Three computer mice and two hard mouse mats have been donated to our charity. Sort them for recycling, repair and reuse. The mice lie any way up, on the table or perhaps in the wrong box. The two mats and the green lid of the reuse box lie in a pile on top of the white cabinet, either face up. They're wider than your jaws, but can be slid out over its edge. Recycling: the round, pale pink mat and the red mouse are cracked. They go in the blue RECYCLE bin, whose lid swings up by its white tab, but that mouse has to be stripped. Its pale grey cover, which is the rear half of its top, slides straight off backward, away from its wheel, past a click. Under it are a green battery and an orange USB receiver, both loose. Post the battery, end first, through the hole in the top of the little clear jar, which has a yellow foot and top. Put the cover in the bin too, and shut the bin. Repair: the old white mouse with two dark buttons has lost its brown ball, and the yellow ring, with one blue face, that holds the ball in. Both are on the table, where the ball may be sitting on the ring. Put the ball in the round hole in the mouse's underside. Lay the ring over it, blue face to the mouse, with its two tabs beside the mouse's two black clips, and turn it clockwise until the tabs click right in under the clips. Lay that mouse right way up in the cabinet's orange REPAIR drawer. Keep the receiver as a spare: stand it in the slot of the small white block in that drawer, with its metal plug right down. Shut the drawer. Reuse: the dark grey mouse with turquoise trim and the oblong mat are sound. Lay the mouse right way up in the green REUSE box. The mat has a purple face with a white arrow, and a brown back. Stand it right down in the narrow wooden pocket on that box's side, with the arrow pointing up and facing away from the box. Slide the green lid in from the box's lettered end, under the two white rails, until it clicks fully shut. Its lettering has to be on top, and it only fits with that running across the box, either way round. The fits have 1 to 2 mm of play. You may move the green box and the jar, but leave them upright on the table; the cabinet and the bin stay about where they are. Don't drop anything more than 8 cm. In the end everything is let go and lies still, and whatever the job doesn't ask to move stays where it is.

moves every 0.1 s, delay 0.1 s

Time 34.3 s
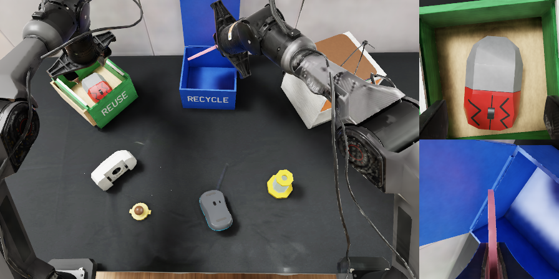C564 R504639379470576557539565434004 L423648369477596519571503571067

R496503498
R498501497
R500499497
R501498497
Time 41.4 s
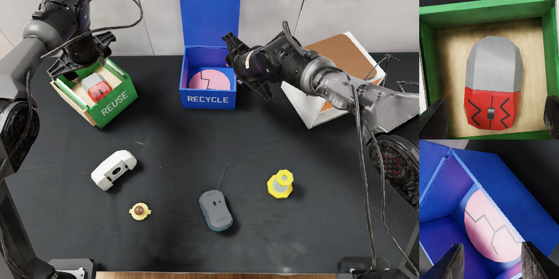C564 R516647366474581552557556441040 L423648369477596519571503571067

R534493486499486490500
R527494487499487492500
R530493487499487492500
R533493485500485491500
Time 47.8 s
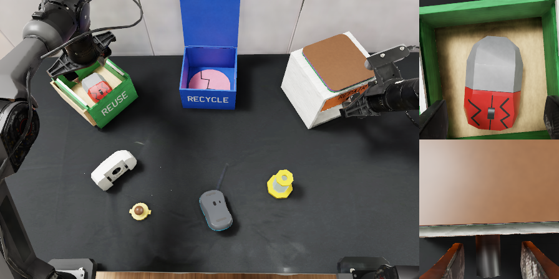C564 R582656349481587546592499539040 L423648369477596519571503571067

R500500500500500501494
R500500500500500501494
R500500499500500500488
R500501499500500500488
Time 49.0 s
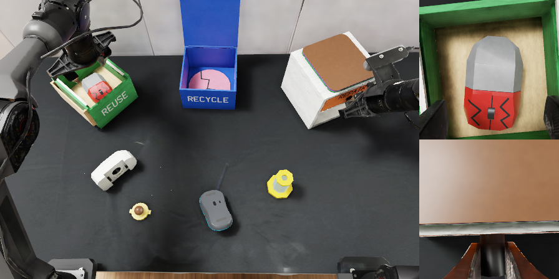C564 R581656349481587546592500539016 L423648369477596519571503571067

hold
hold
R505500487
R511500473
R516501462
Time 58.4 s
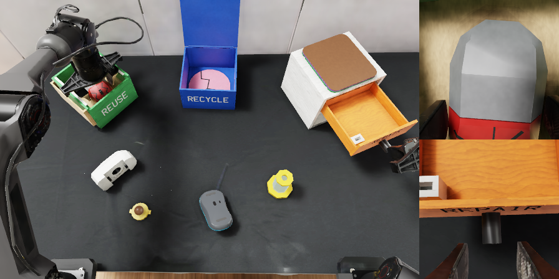C564 R596648316481587546592500539034 L423667368485599508571505570065

L500500500500500500485
L500500500501500500485
L500499500501500500485
L500500500500500500492
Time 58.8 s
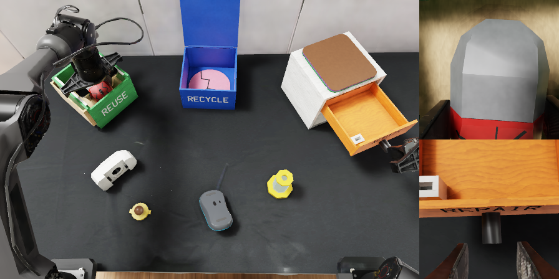C564 R596648316481587546592500539034 L423667368485599509571504570061

L500500500500500500492
L500500500500500500492
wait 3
L500492500
L500485500
L500473500503500500490
L500460501506500500490
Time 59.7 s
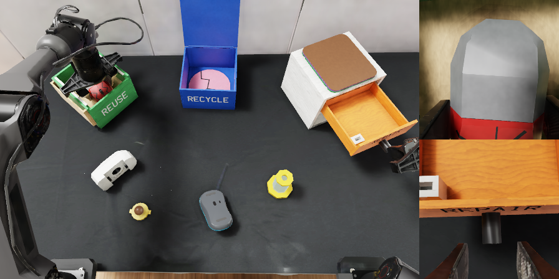C564 R596648316481587546592500539034 L423666368485599509571505570061

L500446502512501500490
L500438502516501500490
L511444497514508501490
L521452495512515502490
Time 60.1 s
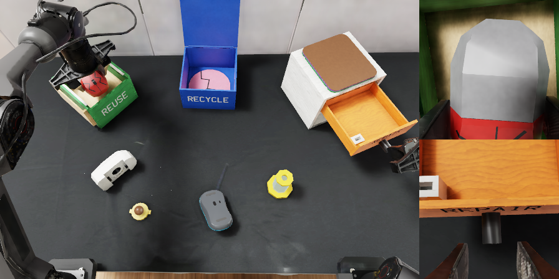C564 R596648316481587546592500539034 L423653367486597518571498570061

L530466492507522503490
L535476490503526504490
L535484490500527504490
L536488489499527503490
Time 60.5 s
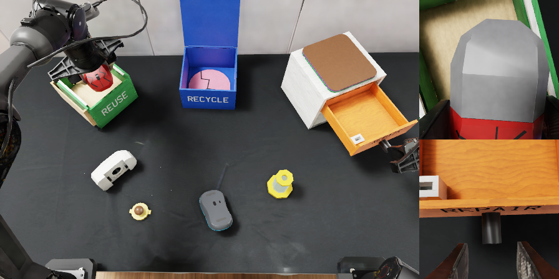C564 R596648316481587546592500539034 L432644364488596525585497553061

L536490488499526503490
L536491486498526503490
L536492486498526503490
L535493486498527502490
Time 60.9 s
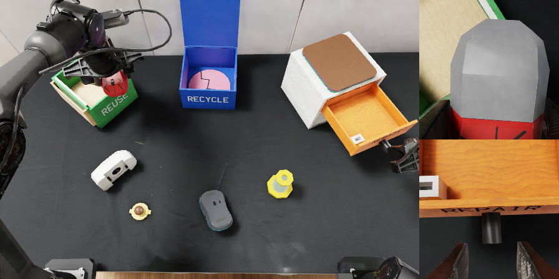C564 R596648316481587546592500539034 L443644360492597525596501527061

L534495484497526502490
L534496484497526502490
L534497484498526502490
L535497483498527502490
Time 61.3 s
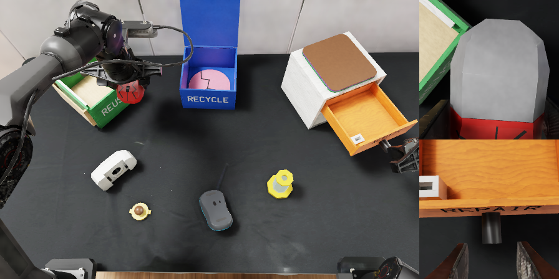C564 R596648316481587546592500539034 L454646355496598521600505495061

L535498483498527502490
L535497484498527501490
L534499484498526501490
L534501483498526501490
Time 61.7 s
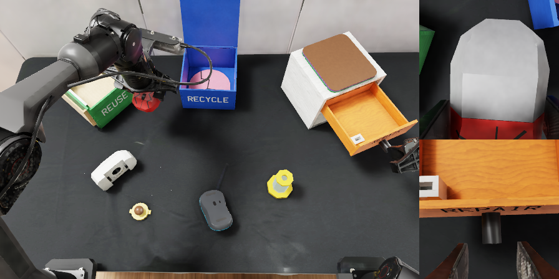C564 R596648316481587546592500539034 L465647350500598519594506466061

L534504482498526501490
L534507482498527501490
L535509482498527501490
L535509483499527500490
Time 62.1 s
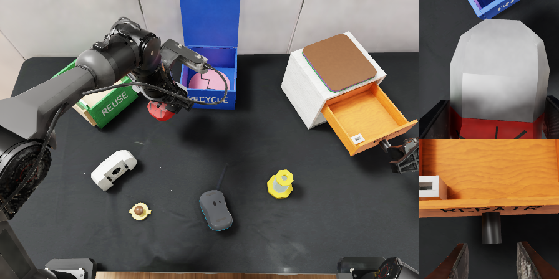C564 R596648316481587546592500539034 L474649345503599516582506444061

L536509484499527499490
L536510484500527499490
L536511484500527499490
L537512484501526498490
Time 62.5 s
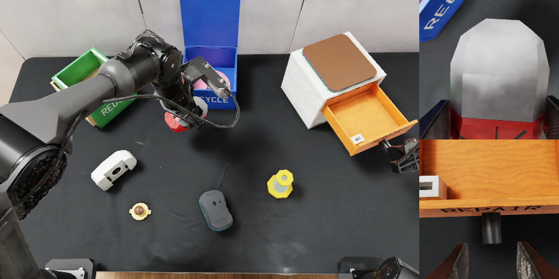C564 R596648316481587546592500539034 L484654339507599511562505422061

L537515484501526498490
L537518484501527498490
L534522485501524498490
L529522487501520498490
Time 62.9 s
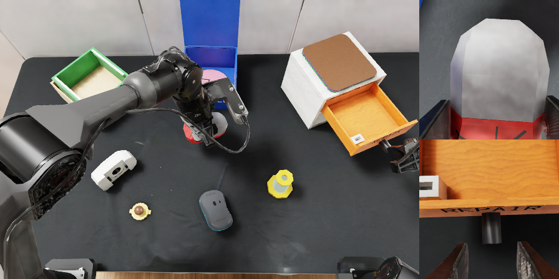C564 R596648316481587546592500539034 L494660334510599508537504407061

L525520490502516497490
L517510495502510497490
L511509498501506498490
L508509500501503498490
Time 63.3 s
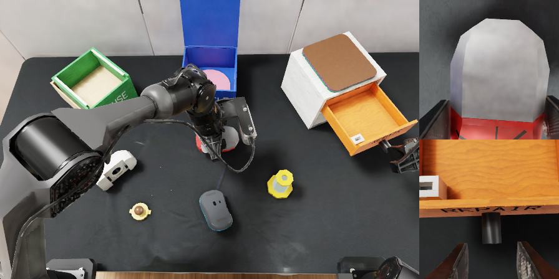C564 R596648316481587546592500539034 L500668331512599507522504403061

L507511500501502498490
L507510499
L507507499
L506505499
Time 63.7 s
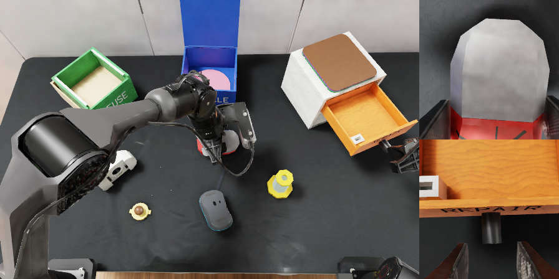C564 R596648316481587546592500539034 L500672331512599507521504402061

L506505500
L506505500
L506505500
L506502499
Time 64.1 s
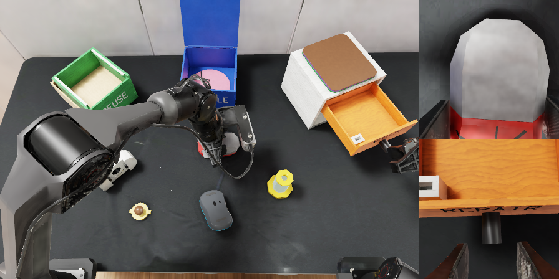C564 R596648316481587546592500539034 L501675331513599507521505402061

L505501499
L504500498
L504500498
L504500498
L504500498
L504500498
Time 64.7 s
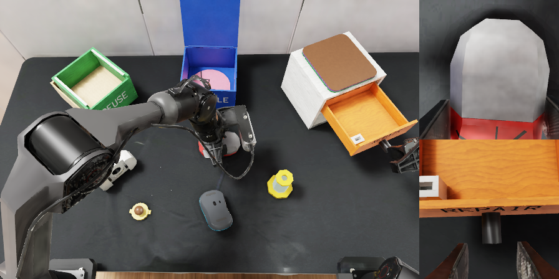C564 R596648316481587546592500539034 L501675331514599508521505402061

L503500498
hold
hold
hold
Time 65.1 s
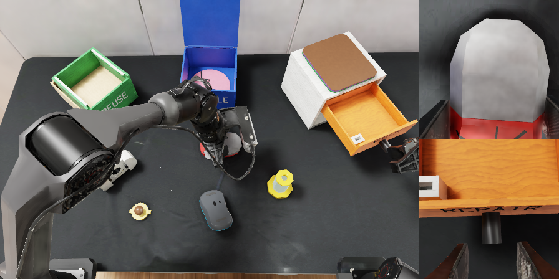C564 R596648316481587546592500539034 L502675331514599508520505402061

hold
R494497502501494497540 L500500501500501500518
R488494503501487495540 L500500500500501500518
R482491505501481493529 L500500501500500500511
R478489506501476493510
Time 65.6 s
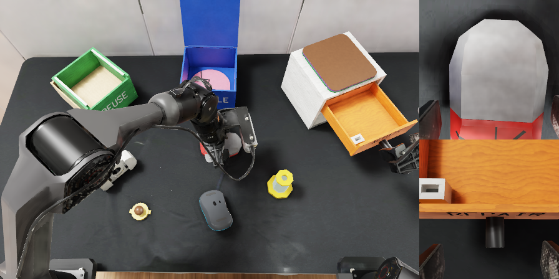C564 R593646317480587545588496547075 L502675330514599507519505402078

R475490506501475493500 L497485500
R474491505501475494500 L495470499
R480495503500482495500 L494470498
R478496504500481496500 L491464500504500501500
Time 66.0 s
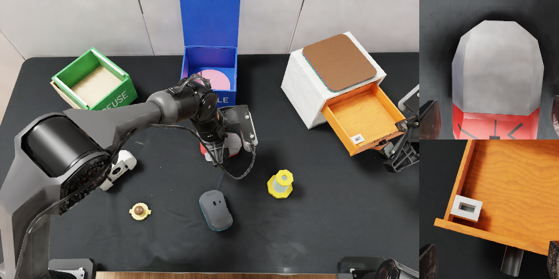C564 R586643319475587542575490566077 L502672330515599508519505402078

R473496505500479496500 L488463502507499501500
R466496507499475497500 L485470505514500502500
R462499507498474497500 L483480507519501502500
R459502507497474498500 L484490509522503500500
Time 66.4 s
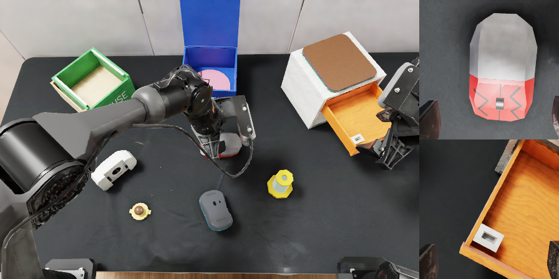C564 R577640322470588536557486581077 L499661331514598516519514403078

R457504507496475499500 L486495511523504498500
R468505505497481500500 L491495510518503497500
R468507505497483500500 L494496509516504495500
R464509506496483500500 L494496508515506494500
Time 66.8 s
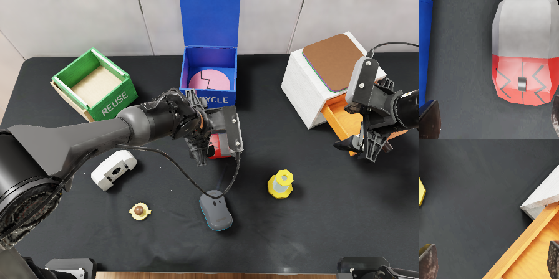C564 R564641324462589525534488593077 L494661333516591538515535408078

R461509507496483501500 L493497507514507493500
R460511506496484501500 L493498507512507492500
R459513506495485501500 L492498508510507490500
R457514506495485501500 L491499507509508489500
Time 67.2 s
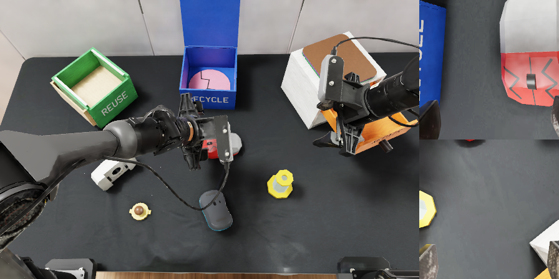C564 R551643327458590515517491598077 L492663334526584547509546412078

R466512504496489501500 L493497506507506491500
R467513504496491501500 L495498503504506490500
R464515504496491502500 L495499501502507489500
R458517506496490502500 L495500499500508486500
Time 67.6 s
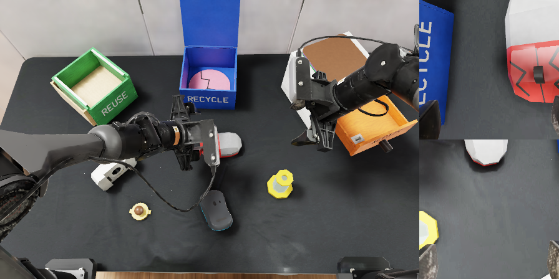C564 R541646329457590508505494600077 L490664335536579549509549414078

R466514504497493502500 L497500498499507489500
R467516504498494502500 L497501496497505489500
R465519506498495502500 L496504495494504489500
R460522507499494502500 L495507494492504487500
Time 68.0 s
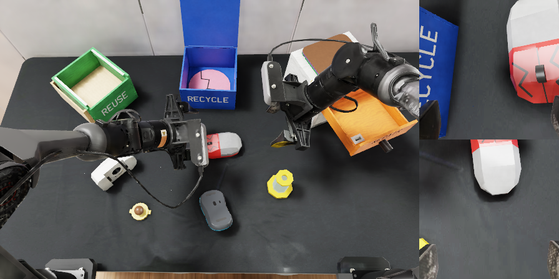C564 R530651330455589500496498600077 L489663335550574546509548413078

R468518506499496501500 L495507494494504490500
R470521506500497501500 L496506493493503490500
R472524505 L497505493492503491500
R472525505500499501500 L497506493492503491500
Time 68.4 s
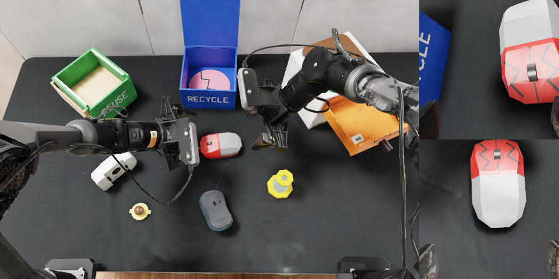C564 R520657331454589496490499599077 L488665334560570539511541410078

R475523504500499501500 L497505494493503492500
R480517504 L497503496494502493500
R488510503 L497504494491502489500
R493506502 L498505493487503486500
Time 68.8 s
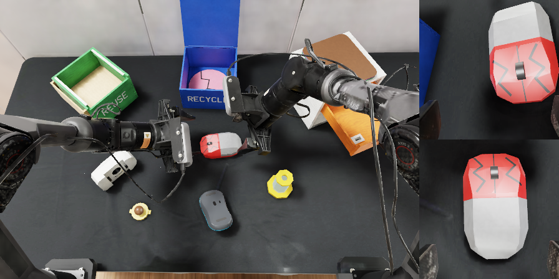C564 R513664332454589495488500599077 L488667332567567532512534407078

R496503502 L499506492484504483500
R496503501 L500505492484504482500
R496503501 L500503493488503487500
R496504501 L502502494491502490500
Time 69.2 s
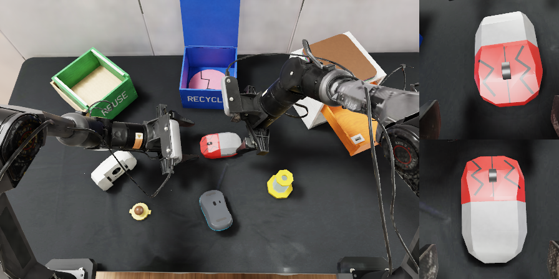C564 R512664332454589495489500599077 L487669331578559520513516402078

R497503501 L504502495492502491500
R499502501 L505503496491502491500
L505504496490502491500
L503502497493502493500
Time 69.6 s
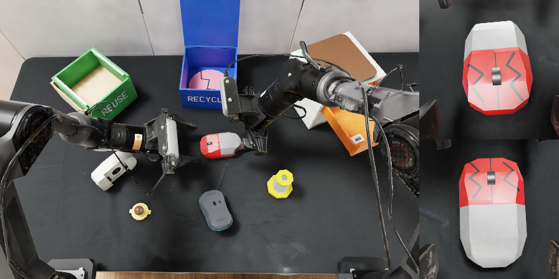C564 R512665332454589495489500599077 L489671329584552514513506401078

L500500498496501496500
L499499498498501498500
L498499499
L498499499
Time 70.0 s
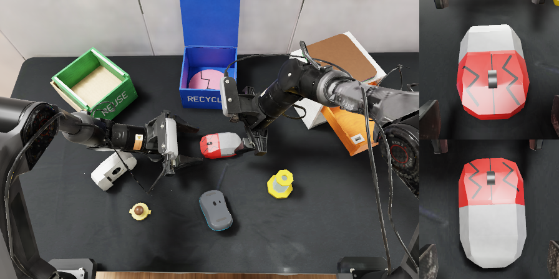C564 R512665332454589495489499599077 L490672329586550511511502401078

L498499499
hold
hold
hold
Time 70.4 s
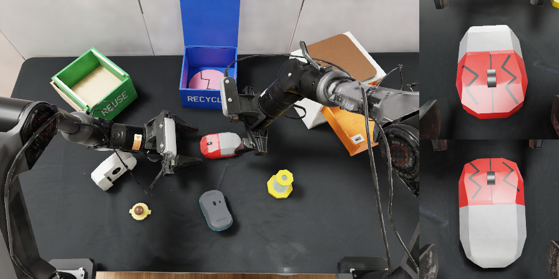C564 R512665332454589495489499599077 L489671329586549510511501401078

hold
hold
L508504502500499499500
L515507503
L518508504
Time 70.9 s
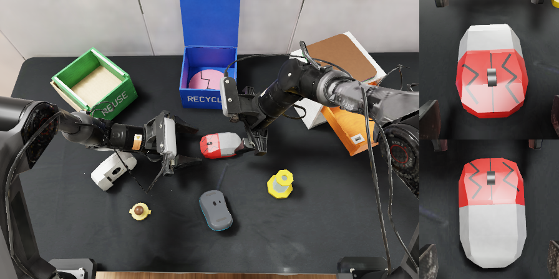C564 R512665332454589495489499599077 L490673329587549510512500401078

L519506503
L516506503
L513506503501498501500
L509505503
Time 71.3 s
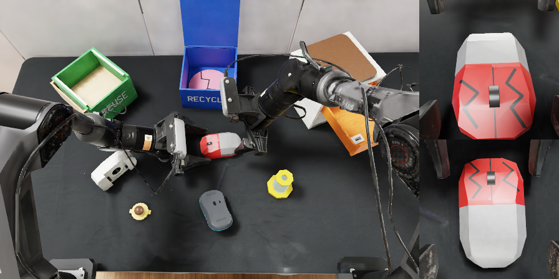C564 R512665332454589495489499599077 L496674330588547510512499401078

L507506503
L508506503
L508506502
L508506502
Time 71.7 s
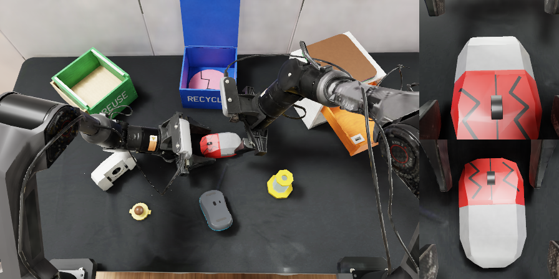C564 R512665332454589495489499599077 L498675330587547511513499401078

L505505502
L503504502
L502503501
L501503501
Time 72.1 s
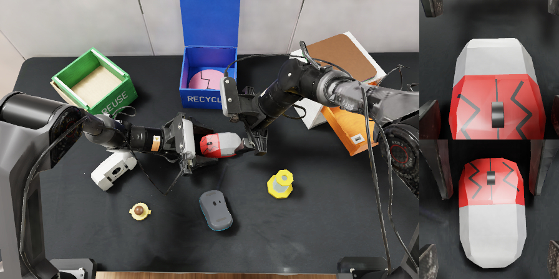C564 R512665332454589495489499599077 L499676330587548511513499401078

L501502501
hold
hold
hold
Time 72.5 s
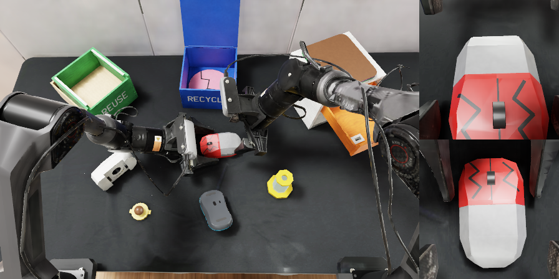C564 R512665332454589495489499599077 L499676330587549512513500401078

hold
L500500500500500499491
L500500500500500499491
L500499500500500499482
L500499500500500499482
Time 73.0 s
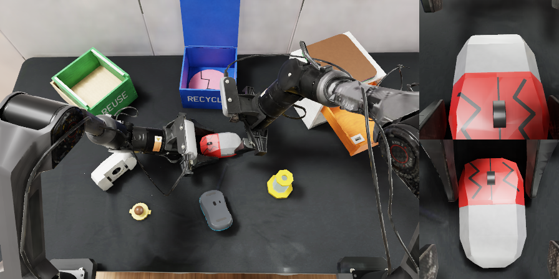C564 R512665332454589495489499599077 L499677331586549512514500401066

L500499500500500499482
L500499500500501500482
L500499499500500500491
L500499500500500499491
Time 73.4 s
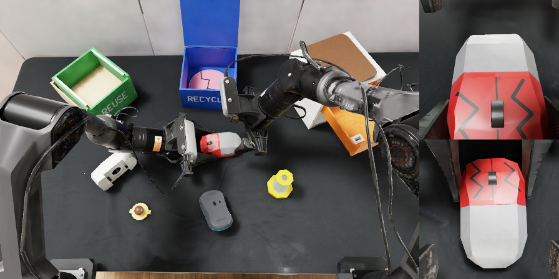C564 R512665332454589495489499599077 L499677331587549512514500401060

L500499499500501500491
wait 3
R495508500
R491515500
R488517500
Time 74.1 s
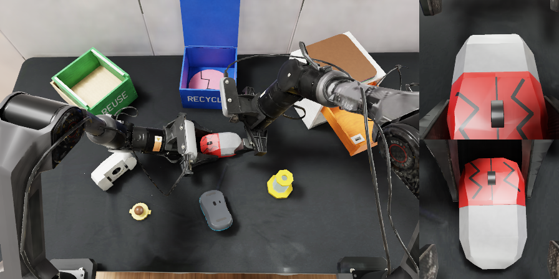C564 R511666332454589495489500599077 L499677330587549512513500401060

R488515500
R490512500
R492510500
R493507500
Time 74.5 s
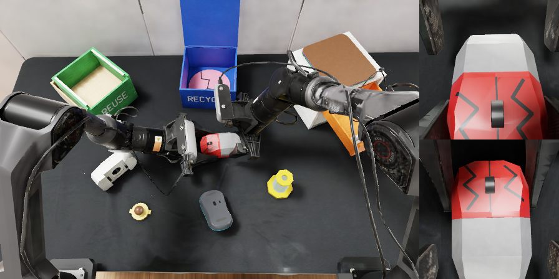C564 R508671332454589495489500599077 L499677330587549511513500401060

R494506500
R494506500
R493507499
R494507499
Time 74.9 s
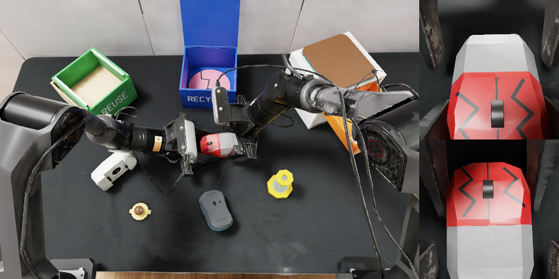C564 R507674332454589495489500599077 L499677330587549511513500401060

R495504499
R497501499
R497500499
R498499499
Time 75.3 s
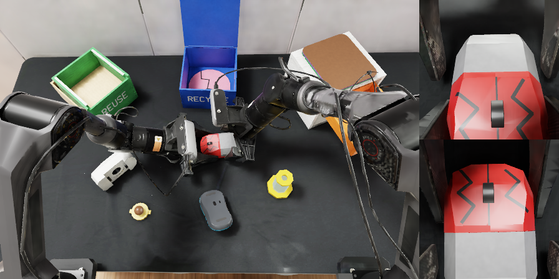C564 R506675332454589495489500599077 L499677330587549511513500401060

R498499499
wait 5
R500500500500500501491
R500500500500500501491
R500500500499500500482
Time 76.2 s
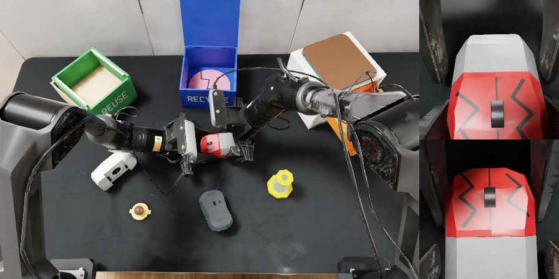C564 R505675332453588495489499599069 L499677330587549511513500401060

R501501500499500500482
R501501500499500500482
R502501501500500500482
R501501501500500500491
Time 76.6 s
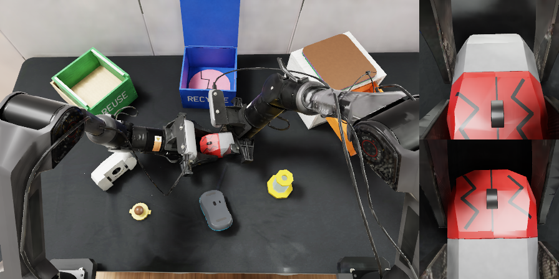C564 R505675332453588495488499599060 L499677330587549511513500401060

R500501501500500500491
R500501500500500500491
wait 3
R504500500
R509500501
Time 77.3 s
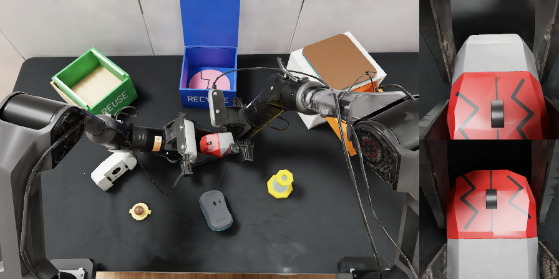C564 R505675332453588495488499599060 L499677330587549511513500401060

R512501501
R516501502
R520501503
R524501503
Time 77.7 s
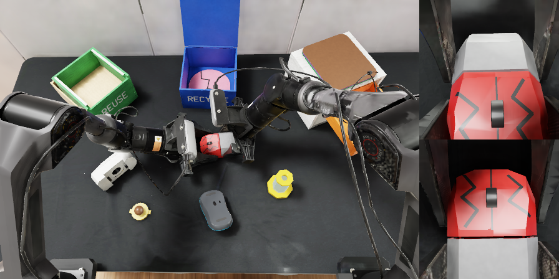C564 R506675332452587495488499599060 L499677330587549511513500401060

R530501504
R534502506 L498500501
R532501505 L498501501
R525501503
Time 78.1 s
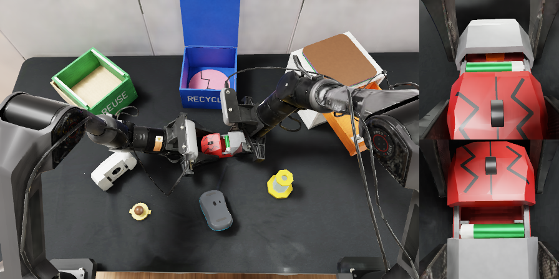C564 R512675333451587494488500599060 L500677330587549511513500401060

R520501501
R516501499
R514501497
R514501496
